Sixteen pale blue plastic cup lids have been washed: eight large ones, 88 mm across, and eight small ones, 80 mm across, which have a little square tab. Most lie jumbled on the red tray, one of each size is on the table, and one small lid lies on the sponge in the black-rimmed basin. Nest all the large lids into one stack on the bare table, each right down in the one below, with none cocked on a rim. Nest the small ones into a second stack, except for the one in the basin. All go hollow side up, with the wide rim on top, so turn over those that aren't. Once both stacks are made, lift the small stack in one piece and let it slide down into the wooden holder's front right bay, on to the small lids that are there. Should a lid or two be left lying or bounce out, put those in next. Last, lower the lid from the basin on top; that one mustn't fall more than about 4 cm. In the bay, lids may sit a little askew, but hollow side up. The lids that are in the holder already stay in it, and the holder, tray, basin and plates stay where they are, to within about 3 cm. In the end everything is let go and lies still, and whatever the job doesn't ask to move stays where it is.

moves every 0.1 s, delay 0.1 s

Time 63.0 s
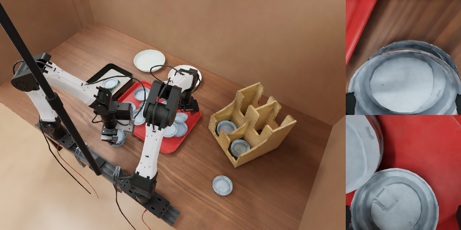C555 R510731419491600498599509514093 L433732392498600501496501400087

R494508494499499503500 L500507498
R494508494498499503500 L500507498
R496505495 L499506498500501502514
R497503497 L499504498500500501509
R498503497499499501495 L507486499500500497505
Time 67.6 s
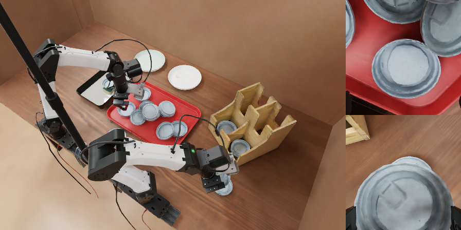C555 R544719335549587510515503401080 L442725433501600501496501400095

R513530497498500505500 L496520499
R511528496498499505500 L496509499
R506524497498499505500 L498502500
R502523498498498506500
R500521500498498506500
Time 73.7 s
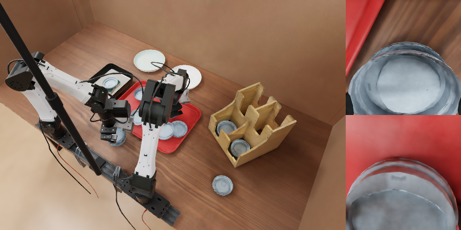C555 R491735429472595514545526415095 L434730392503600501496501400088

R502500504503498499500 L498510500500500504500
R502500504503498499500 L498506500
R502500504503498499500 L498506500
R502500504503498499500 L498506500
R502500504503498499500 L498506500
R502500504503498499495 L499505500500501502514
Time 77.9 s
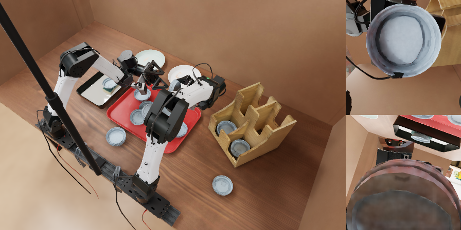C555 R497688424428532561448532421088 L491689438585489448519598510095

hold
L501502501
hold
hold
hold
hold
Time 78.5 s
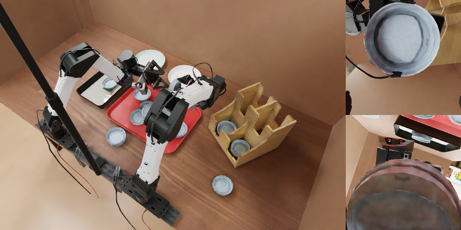C555 R498688424428532561448532421088 L492690438585489449519598510095

hold
L503500487500503500500
L506500475501506500500
L509500462500509501500
L510500457500511501500
L509499457500510500500
L509498460500509500500
L510497478499501500500
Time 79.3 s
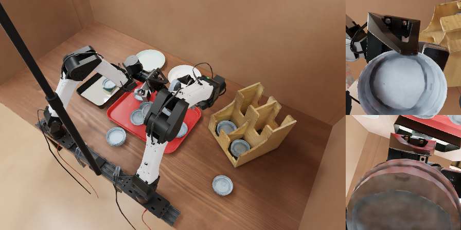C555 R498688424428532561448532421088 L496690423579490439519598508095

L512496497498493499500
L512494513497488498500
L511493518497486498500
L507495513498490499500
L504496508498494499500
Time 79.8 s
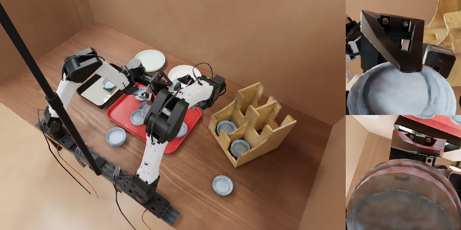C555 R498688424428532561448532421088 L501690423584488447518598506095

L502497504499497499500
L500497502
L500498500
L500498500
L499498499500500500495
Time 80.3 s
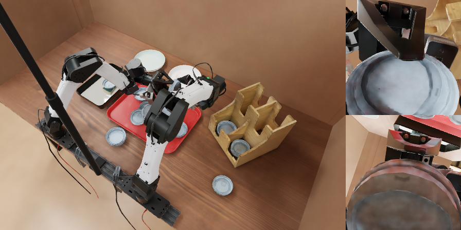C555 R498688424428532561448532421088 L501689424585487449518598506095

L499498499500500500495
L499498499500501500494
L499498499500500500494
L500498499500500500494
L500499499500500500494
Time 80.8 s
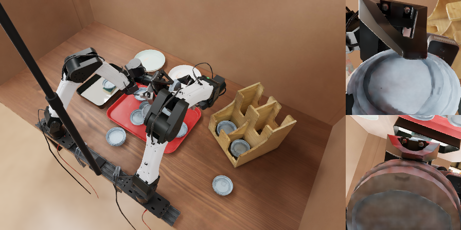C555 R498689424428533561448532421088 L501689424585487449518598506088

L499498499500500500495
L499499499500500500507
hold
hold
hold
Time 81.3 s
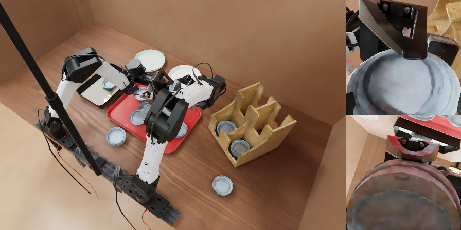C555 R498689424428533561448532421088 L501689424585487449518598506088

hold
R500499500501500501514 L500499499
R499499500501500501508
R500500500500500501505 L488501505499500501500
L475503512498501502500
R509498491500498497500 L462504506488500513500
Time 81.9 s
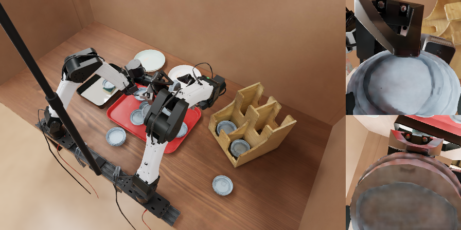C555 R497688424427532561447531421095 L499690424586487451518598505088

R518494483501497494500 L454506498478500524500
R515504486509488478500 L454503487470498529500
R504522491513478464500 L458498483467495530500
R490537495512469457500 L461502483466492532500
R481541497511464454500 L463504484466488533500
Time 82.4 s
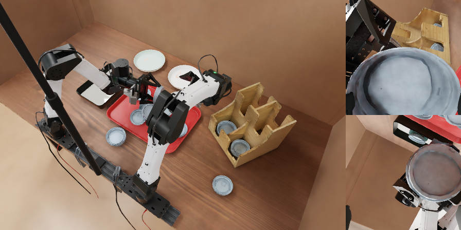C555 R500683418429543555467549419095 L480696420590509457475591466088

R478542497511462454500 L464504483468486534500
R480540495511461454500 L464504482470484535500
R482535494512461454500 L464504483474482535500
R481531491512460455500 L463505483477479536500
R481531489511460456500 L462508484480477537500
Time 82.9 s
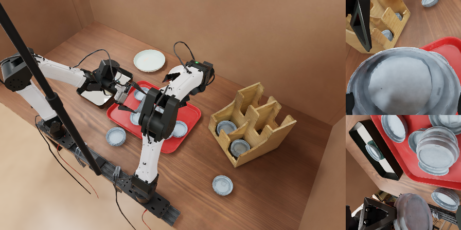C555 R490692419437569536529564429095 L463699411585539464448549430088

R482533489510460456500 L463508485483475538500
R484534489509460456500 L465506487489472538500
R485534489508459456500 L467500489494470537500
R486532489507460456500 L466499490501467536500
R488532490507460456500 L465501491505465536500
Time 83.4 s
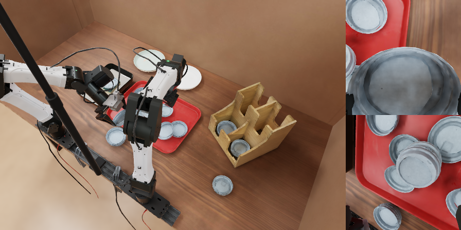C555 R479700419466590528589541478095 L439707397550583475459498409088

R491531491505464459500 L469503493509466531500
R494531491503468461500 L474504496511467526500
R500531493501476469500 L486508501509474517500
R504530494499483475500 L496510504507480510500
R508528496498490483500 L502511505504487504500
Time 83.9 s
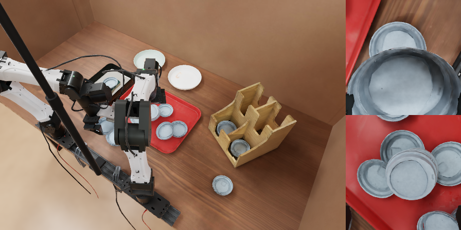C555 R472707419489595530598507516095 L427710391521598495487497401088

R507527497497494487500 L502514503502492502500
R506523496496497491500 L502512502501496502500
R504521494495498493500 L500510501500498503500
R503520493494498494500 L501506500
R502520493494498494500 L501505499
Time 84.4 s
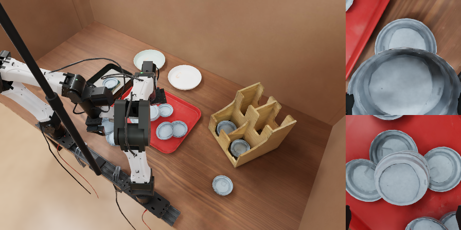C555 R474710420495595532598498522095 L427713392520598499496500400088

R502519493495499495500 L501505500
R502519494495499495500 L501505500
R502517495495499496500 L501504499
R502512497496499497500 L501502499
R501506498
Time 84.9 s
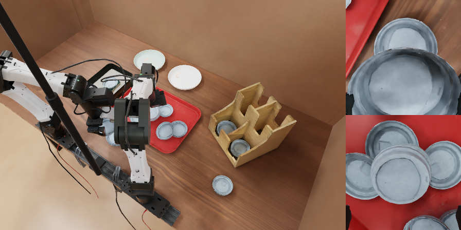C555 R474714418498596528597495523095 L427714392518598499496500400088

R500502499
hold
hold
hold
R497513505500500502500
R494526510499500503500
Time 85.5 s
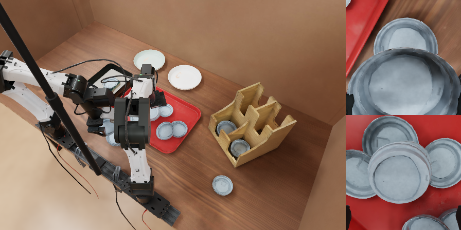C555 R474715419499596529597494523095 L427714392518598499496500400088

R494535510498500503500
R495536507497500502500
R497528506
R497522506
R498516504
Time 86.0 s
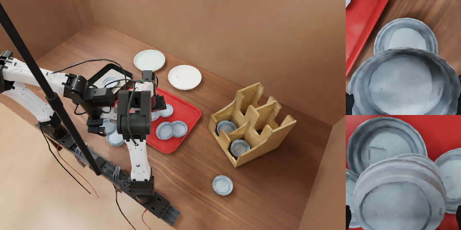C555 R474729423499596526597494524095 L427714392518598499496500400088

R498512503
R498506501
R498503501
R498501500 L505507500
R498500501 L511515499500500501500
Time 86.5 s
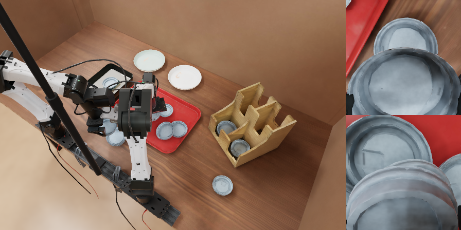C555 R474731423499597526597494524095 L428715392519598499496500400088

R498501500 L512523499500500504500
R498500501 L510527499500500506500
R498501500 L506524499500500506500
R498500500 L503520499500501505500
R498500501501500502495 L500517499500501505500
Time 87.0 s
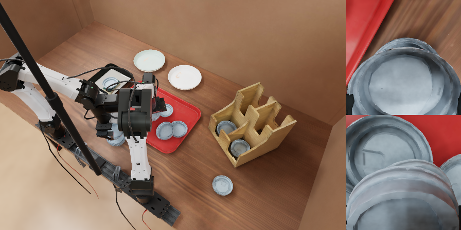C555 R474732423499597526597495524095 L434724392514599500496500400088

R499500500500501501495 L499516499500501505500
R499500500500501501494 L497516499500501506500
R500500500500501500494 L497516500500500506500
R500501499500500500494 L498511500500500504500
R500501499500500500495 L499505500
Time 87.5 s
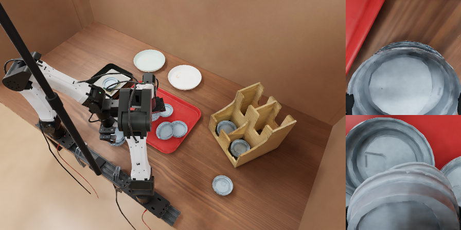C555 R473732424498596527597496524088 L433730392507600500496500400088

R500484505503500500495
R500468511507500501507
R502452514517503509500
R503436519528505517500
R504431518535506525500 L499501500500500500514
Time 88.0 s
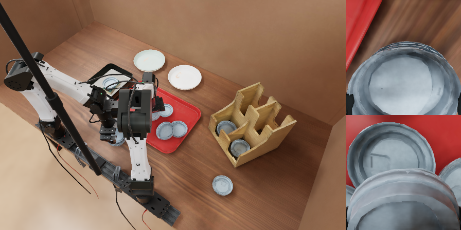C555 R472724427492592538598500522088 L433730392507600500496500400088

R505441510534505530500 L500501500500500500508
R501451505532499533500 L506484500500500497505
R498453503532494533500 L513468500499500493500
R496447504534487531500 L519456511493489488500
R494442504535482528500 L524449521486479482500
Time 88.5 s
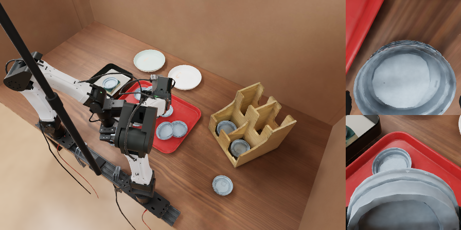C555 R477706434466552578594524525088 L435726392510599499497499400095

R494438504535476522500 L520454531478470482500
R494444504532471518500 L517460532473467483500
R495461502523473513500 L516463530468467483500
R496468501517476509500 L519460529466468482500
R498474500509484506500 L525455530465469478500
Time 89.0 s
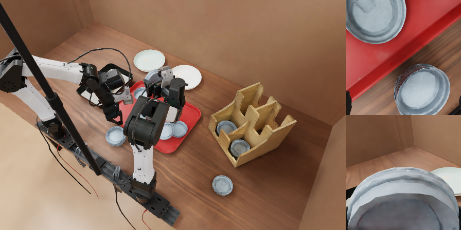C555 R476685439436502577576518562088 L439715409533592480541467415095

R501483499502491504500 L528452532464470476500
R503489500500497502500 L529449534462472476500
R506489502 L529448537460474475500
R508489504503501499500 L531446542458477474500
R508489504503501499500 L531442544456480473500
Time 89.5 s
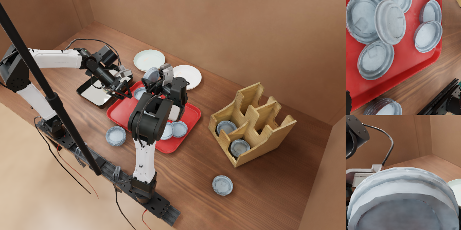C555 R475682439430499571569521569088 L450701428570564468552424460095

R507492503503501499500 L531439547456486473500
R505496502 L528437547456490475500
R502498501 L523444539461496479500
L516452529464500485500
L512467512470503492500
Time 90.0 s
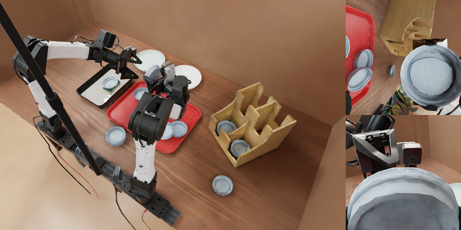C555 R476680439430498572570519569088 L464682450592521466523403502095

L510479501476503497500
L509489493482503500500
L509497489487502502500
L506505488489503504500
L502507492493502504500
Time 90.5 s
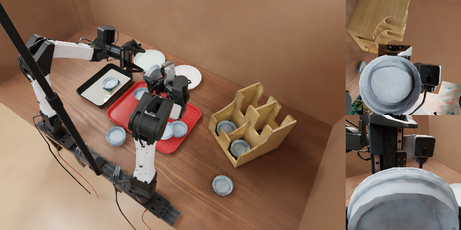C555 R476680439430498572570519569088 L468676450592510462518403518095

L500505497496501502500
L499504498
L499504498
L499504498
L499503498
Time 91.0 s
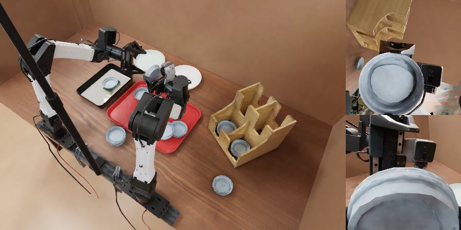C555 R476680439430498572570519569088 L468676450592510461520404521095

L500502499
hold
hold
hold
hold
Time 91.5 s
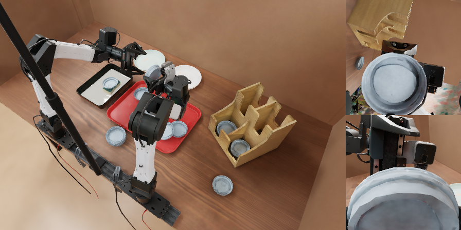C555 R476680439430498572570519569088 L468677450591510461520405522095

L502500488498504500500
L505500477497508501500
L507501466495512502500
L507500462495513502500
L508500466497511502500
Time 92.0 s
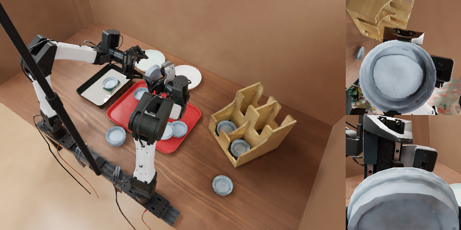C555 R476680439430498572570519569088 L470678442587510452523406523095

L509501470498508502500
L511502487502500502500
L513503502505493502500
L514505513507488502500
L515506517508485502500
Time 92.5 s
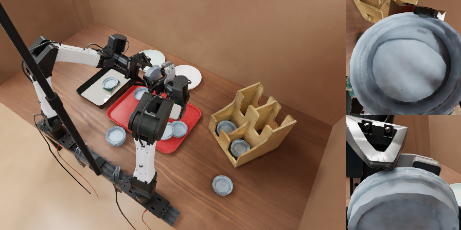C555 R476680439430498572570519569088 L475679434584512447528407523095

L512504514506488502500
L507503510504492502500
L504502508502494502500
L503501506502496501500
L502500505502497501500
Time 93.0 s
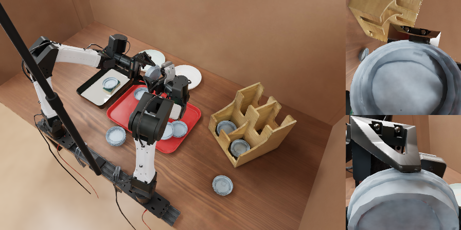C555 R476680439430498572570519569088 L477680436588515455527406521095

L502500504501497501500
L502499503502498500495
L502498502501498500495
L501498501501499500494
R500498500 L501498501501499499494
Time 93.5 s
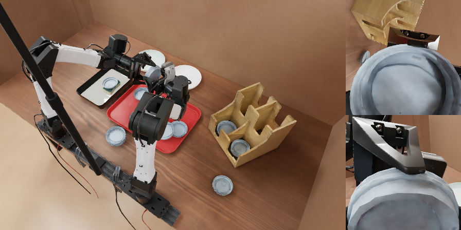C555 R476681439430498571570519569088 L477681437588516456528406521089

R500497500 L501498500501500499494
R500497500 L500498500501500499494
R500497500 L500498500501500499495
R500497500 L500498500501500499507
R500497500 L500498500
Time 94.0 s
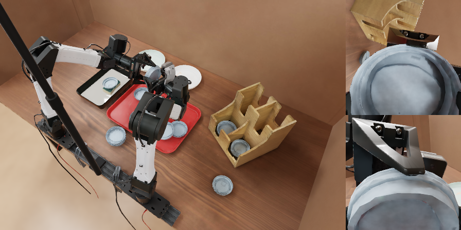C555 R476681439430498571570519569088 L477681437589516456528406521088

R500497500 L500498500
R500498500
hold
hold
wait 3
R500499500500500500514
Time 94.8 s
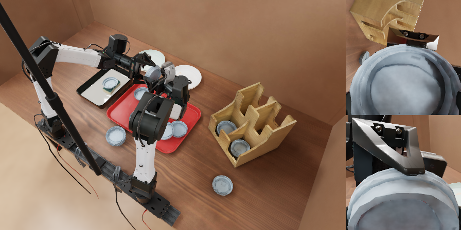C555 R477681439430498571570519569088 L478681437589516457527406521088

R499499500500500500508
R499499499500500500505 L488497505
L476496509
L460502494512502502500
L448507479524504503500
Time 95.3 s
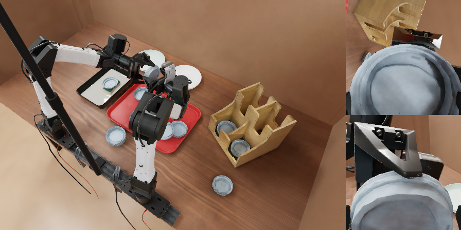C555 R477681440430498571570518569095 L472683438588521459532408522088

L445512462541509501500
R503501503499503501500 L448515450551516499500
R511504493498503501500 L453521451556520500500
R518505482498502501500 L456526455556522502500
R509517472485508503500 L457529462555523504500
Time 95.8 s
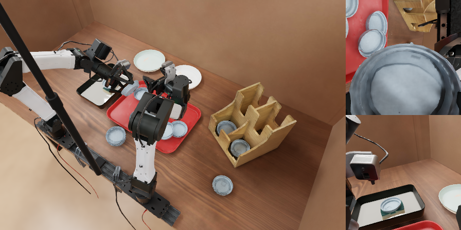C555 R480680438432497573572518567095 L450688418579549463539414468088

R493530466472513506500 L458530466553524507500
R477532467468516499500 L459530469551525508500
R473531475469518491500 L459530472550526509500
R474534481469517481500 L460530474548526510500
R479539483467516475500 L461529477547526511500
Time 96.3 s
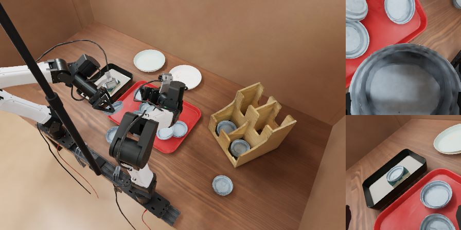C555 R472692423447536577580550532095 L434696399562575477519457412088

R485538486467513468500 L466529484540522511500
R490528491471509462500 L471529492533517510500
R493523493475505458500 L480527501523509508500
R494525493475502457500 L486525505516504507500
R498530495477500462500 L491524506509500505500
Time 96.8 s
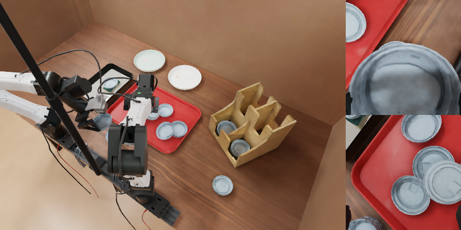C555 R461705413479585549598520508095 L424705392551586493495495400088

R501529498482499467500 L493523505505499504500
R503524502489500477500 L495516504503498503500
R501521504492499484500 L496510502
R500520505495500491500 L498506501
R497521506496499495500 L497506501
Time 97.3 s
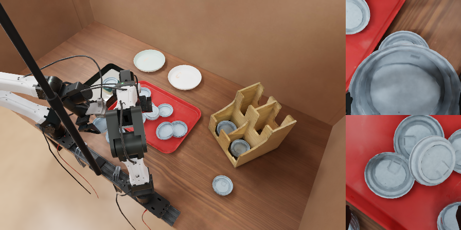C555 R462713412506594534599490508095 L423709392550587498495500400088

R496516504497499498500 L497506501
R495513502497499499500 L497506501
R494510501497498500500 L498504500
R493510501497498500500 L498503500
R493510501497498501500 L499502500
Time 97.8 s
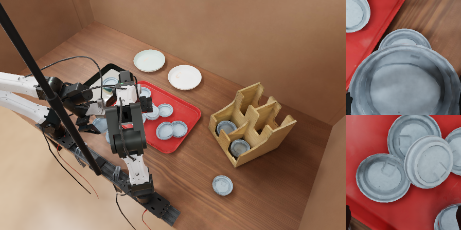C555 R462715413509594533599488508095 L423710393549587498495501400088

R493509501498498501500 L499502500
R494507501
R495503500
R496502499
R497502499
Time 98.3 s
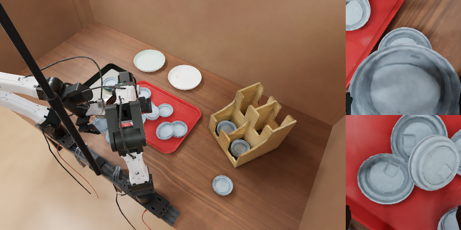C555 R461717413509594532599488509095 L423710393549587498496500400088

R498501500
hold
hold
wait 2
R498504500500511504500
R496507501500523509500
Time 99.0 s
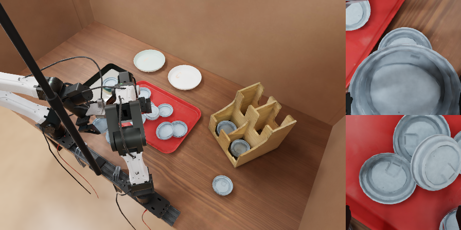C555 R461717413508595531599489508095 L423710393549587498496500400088

R494511502501535514500
R493511503502543517500
R492512503502544517500
R492514503501544516500
R494521505500535513500
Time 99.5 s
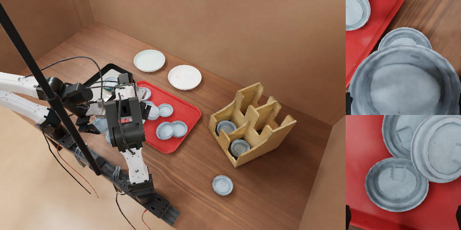C555 R458723414505596529592506462095 L422710393549587498496500400088

R496525507500527510500
R498525506500517506500
R499524502499510503500
R501520499498505501500
R502518495497503500500
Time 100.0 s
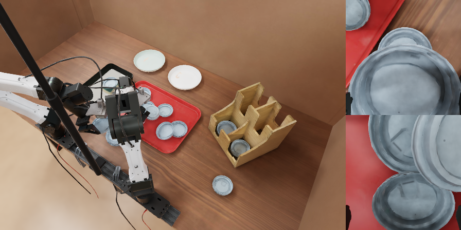C555 R455731419503595530581516443095 L422710393549587498496500400088

R503514493497502499500
R503510492497501499500
R504508491497501499495
R503508491498501499495
R503508491
